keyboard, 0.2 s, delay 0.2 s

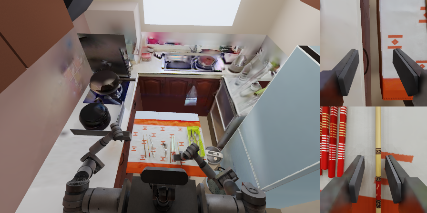R 172 1241 500, -3 96 29, 100 0 7, 22. L -296 1108 600, 0 98 18, 100 1 -5, 36. Camera 1261, 0 75 66, 100 0 0

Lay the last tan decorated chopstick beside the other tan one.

R> f1 i1 q1 x22 L> x1
